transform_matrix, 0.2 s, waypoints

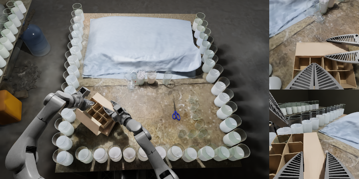R 619 149 144, 68 59 -44, 66 -75 0, 59. L 599 246 220, 35 -29 -89, -64 -77 0, 0. Camera 76 -12 1361, 48 -2 -88, -2 -100 1
right matrix: 0.326 0.660 0.676 0.619 0.293 -0.751 0.592 0.149 0.899 0.005 -0.438 0.144; gripper: 0.059
left matrix: 0.684 -0.640 0.350 0.599 -0.572 -0.768 -0.288 0.246 0.453 -0.003 -0.892 0.220; gripper: 0.000

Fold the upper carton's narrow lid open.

right matrix: 0.327 0.660 0.676 0.619 0.292 -0.751 0.592 0.149 0.899 0.004 -0.438 0.144; gripper: 0.055
left matrix: 0.684 -0.640 0.351 0.599 -0.571 -0.768 -0.288 0.246 0.454 -0.003 -0.891 0.220
